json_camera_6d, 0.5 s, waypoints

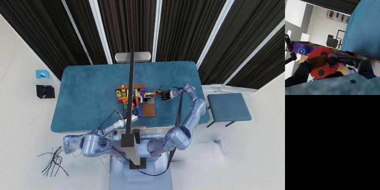R 135 -25 1301, -96 -29 6, -1 23 97, 17, tips 3 103 107, -8 119 132, -13 79 74, -29 85 66, -47 88 59. L -82 107 1182, -5 -72 69, 100 -4 2, 19, tips -3 103 109, 14 124 133, 23 76 91, 36 82 75, 55 87 71. Camera 1265, -1 -48 -88
{"right": {"position": [0.135, -0.025, 1.301], "rotation": [0.294, -0.931, 0.218, -0.005, 0.226, 0.974], "gripper": 0.017, "thumb": [0.003, 0.103, 0.107], "index": [-0.008, 0.119, 0.132], "middle": [-0.013, 0.079, 0.074], "ring": [-0.029, 0.085, 0.066], "little": [-0.047, 0.088, 0.059]}, "left": {"position": [-0.082, 0.107, 1.182], "rotation": [-0.012, -0.688, -0.726, 0.999, -0.042, 0.023], "gripper": 0.019, "thumb": [-0.003, 0.103, 0.109], "index": [0.014, 0.124, 0.133], "middle": [0.023, 0.076, 0.091], "ring": [0.036, 0.082, 0.075], "little": [0.055, 0.087, 0.071]}}

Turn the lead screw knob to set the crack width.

{"right": {"position": [0.133, -0.004, 1.299], "rotation": [0.294, -0.930, 0.222, -0.005, 0.231, 0.973], "gripper": 0.000, "thumb": [0.003, 0.103, 0.107], "index": [-0.008, 0.119, 0.132], "middle": [-0.013, 0.079, 0.074], "ring": [-0.029, 0.085, 0.066], "little": [-0.047, 0.088, 0.059]}, "left": {"position": [-0.083, 0.107, 1.182], "rotation": [-0.013, -0.688, -0.726, 0.999, -0.044, 0.024], "gripper": 0.000, "thumb": [-0.003, 0.103, 0.110], "index": [0.014, 0.123, 0.133], "middle": [0.023, 0.076, 0.091], "ring": [0.036, 0.082, 0.076], "little": [0.055, 0.087, 0.071]}}
